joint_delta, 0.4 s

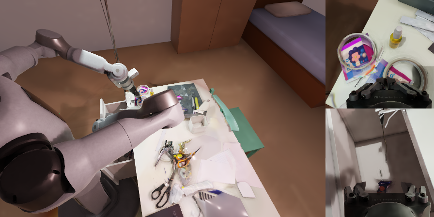R joints -166 -84 72 112 123 3 50, 270 51 355, 26 24 -93, 68 -74 0, 73. L joints -3 -47 68 -94 -127 29 -53, 529 132 423, 33 -6 -94, -18 -98 0, 9. Camera 116 -453 1260, 44 40 -81, 67 -74 0

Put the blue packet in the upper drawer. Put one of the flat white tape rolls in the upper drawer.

R565523543572548478526501 L491499513500498495504491
